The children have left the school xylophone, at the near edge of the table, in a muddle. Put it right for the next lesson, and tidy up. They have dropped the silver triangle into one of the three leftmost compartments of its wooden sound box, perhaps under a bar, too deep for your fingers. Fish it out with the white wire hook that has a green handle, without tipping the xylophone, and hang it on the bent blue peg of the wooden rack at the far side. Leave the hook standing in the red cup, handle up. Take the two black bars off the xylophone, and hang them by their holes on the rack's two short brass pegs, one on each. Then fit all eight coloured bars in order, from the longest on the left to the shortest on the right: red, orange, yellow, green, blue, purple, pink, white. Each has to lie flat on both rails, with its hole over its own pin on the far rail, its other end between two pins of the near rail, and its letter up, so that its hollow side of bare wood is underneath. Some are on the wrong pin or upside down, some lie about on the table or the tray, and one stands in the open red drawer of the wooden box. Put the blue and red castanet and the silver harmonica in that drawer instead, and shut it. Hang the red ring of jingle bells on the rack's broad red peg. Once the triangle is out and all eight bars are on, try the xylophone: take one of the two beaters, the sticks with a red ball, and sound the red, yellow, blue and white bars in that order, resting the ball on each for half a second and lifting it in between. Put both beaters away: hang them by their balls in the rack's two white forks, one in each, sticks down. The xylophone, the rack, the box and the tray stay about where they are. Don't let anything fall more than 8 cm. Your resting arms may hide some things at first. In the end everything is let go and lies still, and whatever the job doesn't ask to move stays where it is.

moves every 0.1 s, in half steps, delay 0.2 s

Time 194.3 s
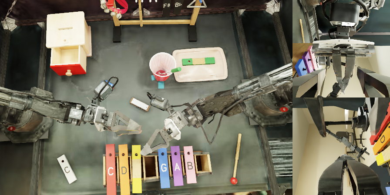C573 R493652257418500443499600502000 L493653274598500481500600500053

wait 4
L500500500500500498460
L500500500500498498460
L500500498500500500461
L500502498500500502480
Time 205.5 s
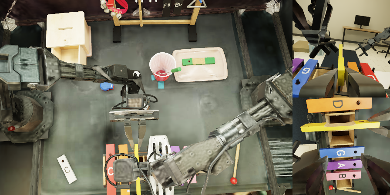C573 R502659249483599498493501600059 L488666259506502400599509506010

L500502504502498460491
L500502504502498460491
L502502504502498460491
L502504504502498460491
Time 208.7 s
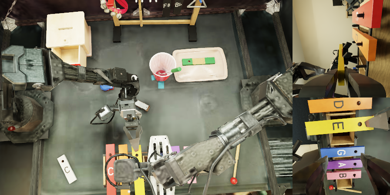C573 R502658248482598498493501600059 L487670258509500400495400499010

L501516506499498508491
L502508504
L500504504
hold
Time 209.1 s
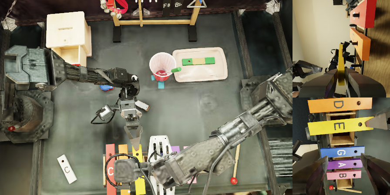C573 R502658248482598498493501600059 L487672259509500400498400500010

hold
hold
hold
hold
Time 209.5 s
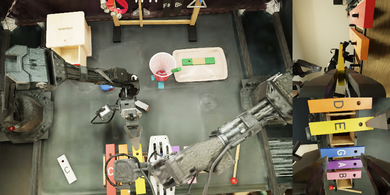C573 R502658248482598498493501600059 L487673259509500400499400500010

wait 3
L496504500500504500491
L492510499500508500491
L492508499500508500491
L498500500
L502496498
L504494498
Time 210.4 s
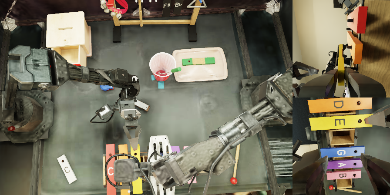C573 R502658248482598498493501600059 L486675259506500400501400500010

L504494498
L504494498
L502496498
L500496498
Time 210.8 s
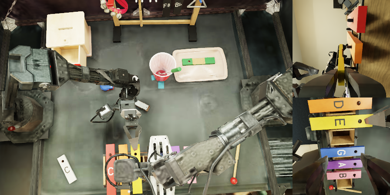C573 R502658248482598498493501600059 L486674259506500400500400500010

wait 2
L500506498
L502510498
L502514500
L500516500
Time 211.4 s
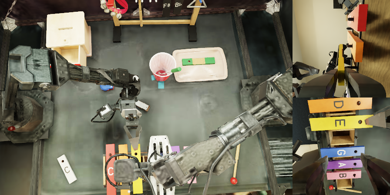C573 R502658248482598498493501600059 L486674259506500400500400500010

L500518500
L502518500
L500512498
L502514500
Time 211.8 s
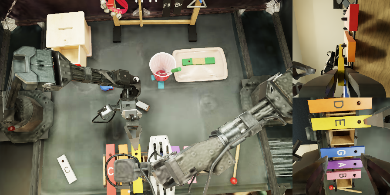C573 R502658248482598498493501600059 L486677259505500400500400500010

L502516500
L502514498
L500508498
L500504498
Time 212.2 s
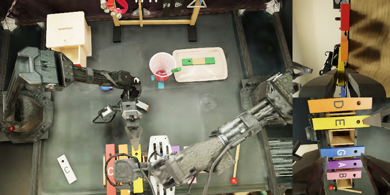C573 R502658248482598498493501600059 L486679259505500400500400500010

hold
hold
L500502498500500498514
L500502498500498500511
L500502498500500500508
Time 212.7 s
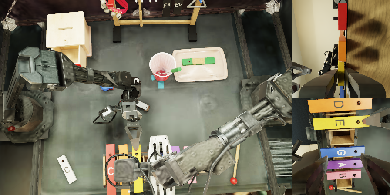C573 R502658248482598497493501600059 L486680259506500400500400500010

hold
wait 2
L498500520
L496500538
L499500554500492502500
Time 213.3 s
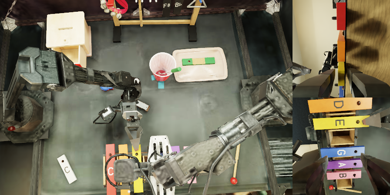C573 R502658248482598497493501600059 L486680259505500400500400500020

L502498566498484504500
L501500556497472508505
L498498542497462510505
L501490530499456510509
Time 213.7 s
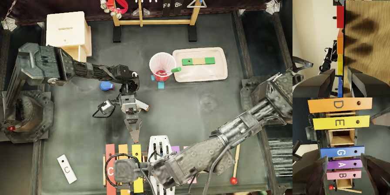C573 R502658248482598497493501600059 L486681267511500401502400500020

L500490524499456510506
L502490526501454510509
L502492526503454508506
L499494530505454509510
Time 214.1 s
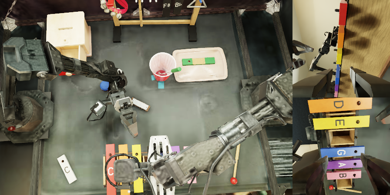C573 R502658248482598497493501600059 L486681271534500406508400503030

L499494530507454509507
L499496532509454509511
L497498532509454509508
L497498534511456509512
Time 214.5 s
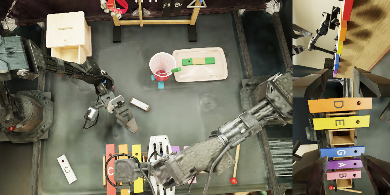C573 R502658248482598497493501600059 L487681275558506419513401502042

L495500532511456509508
L493500530513458509509
L493502528513458511505
L493502531513458511500
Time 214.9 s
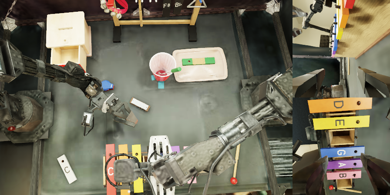C573 R502658248482598498493501600059 L487681282577515438518402499055

L493502535513458513500
L493504537511460515500
L491504537510460517500
L490504539506458519500
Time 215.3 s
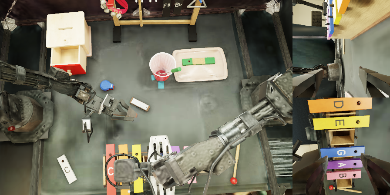C573 R502658248482598498493501600059 L486681287589525461525403495059

L490504539502458518500
L488508541498460522500
L488510541494460524500
L491514537488464525500
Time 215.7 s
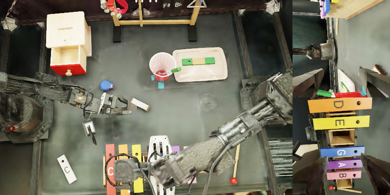C573 R502658248482598498493501600059 L486681294592536485536407499059

L493514531483466527500
L499512530482468524500
L502512524478470524500
L502516520476472524500
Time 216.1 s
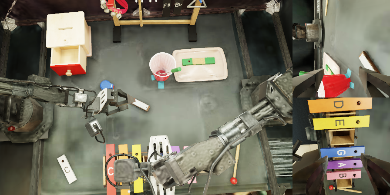C573 R502658248482598498493501600059 L483684301586550502550414514059

L503516516474474524500
L503518514470476523500
L505520514468476523500
L504522518468476523500
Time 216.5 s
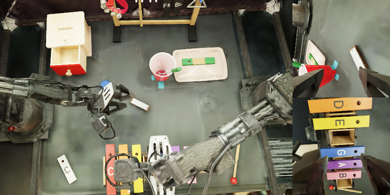C573 R502658248482598498493501600059 L482688304577564507558426534059

L504522520468476521500
L502522518466476519500
L502522518464478519500
L504522518462478517500
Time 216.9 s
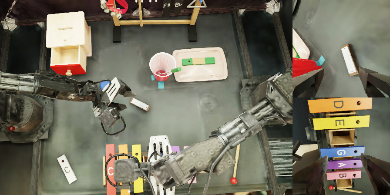C573 R502658248482598498493501600059 L482692305566575503561444556059

L504520516462478517500
L504518516461480514500
L504516516463482513500
L505512514475488508500
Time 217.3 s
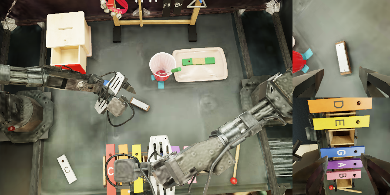C573 R502658248482598498493501600059 L481696307558581493558465574059

L505508511478488504500
L505510509473488506500
L505510513473488506500
L505510514474488504500
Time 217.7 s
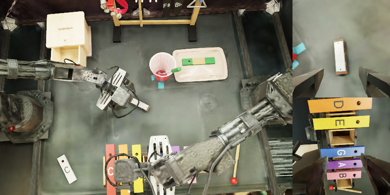C573 R502658248482598498493501600059 L481698308555582483553482583059

L503512512470488503500
L505506511478490502500
L505502511490494501500
L506498505
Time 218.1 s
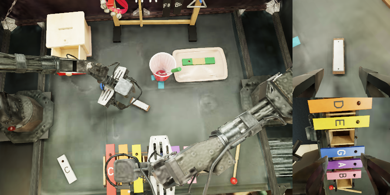C573 R502658248482598498493501600059 L481701309553580473547498588059

L506498505
L506498505
L506498505
L504498504
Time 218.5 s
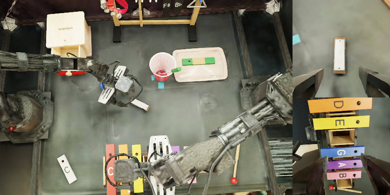C573 R502658248482598498493501600059 L481701309554580472545500589059

L502500504
hold
hold
hold
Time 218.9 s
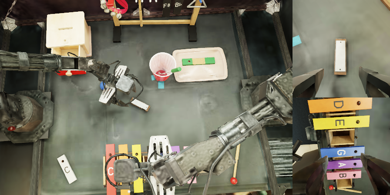C573 R502658248482598498493501600059 L482701310554580472546500589059

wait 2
L508514497500504500500
L515526493500506498500
L515524493
L515520491
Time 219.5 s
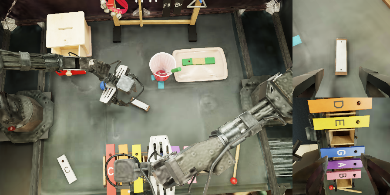C573 R502658248482598498493501600059 L482702310553580472546501589059

L515518489500504500500
L515518487
L511510489
L509508489
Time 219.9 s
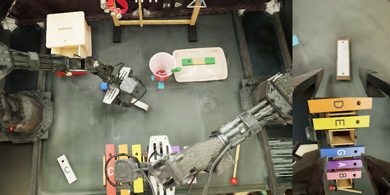C573 R502658248482598498493501600059 L484706310553579471547501588059

L509510489
L509512487
L511512487
L509510489
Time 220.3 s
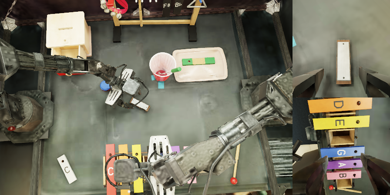C573 R502658248482598498493501600059 L486708309553579471547501588059

L507506489
L503502490
L501498490
L501500492
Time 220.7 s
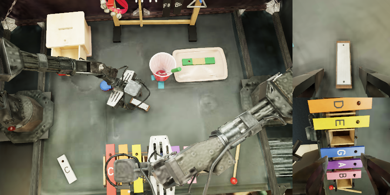C573 R502658248482598498493501600059 L487710308553579471547501588059

L501500492
L501500492
L501500494
hold
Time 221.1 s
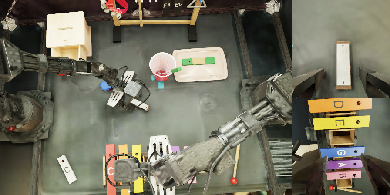C573 R502658248482598498493501600059 L487710308553579470548501588059

hold
hold
L500500498500500500460
L500500498500500500460
L498500500500500500460
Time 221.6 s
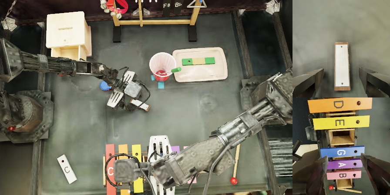C573 R502658248482598498493501600059 L487710307553579470548501588052

L498500500500500500474
L498500500500500500476
L500498500500500500476
L498500500500500500476
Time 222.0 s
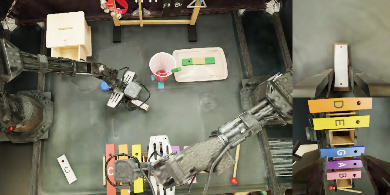C573 R502658248482598497493501600059 L487710307553579470548500587025

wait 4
L500480500
L500462500
L491436507496492500490
L485420515492484499490
L474414524488472501490
L459416530485464507490
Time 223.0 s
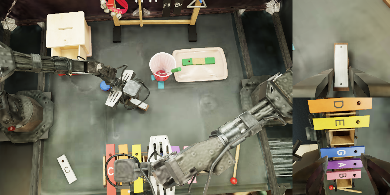C573 R502658248482598497493501600059 L486703307553579470546503589025

L453420532485462509490
L453420532485460509490
L453424532487460509490
L451430534487460511490
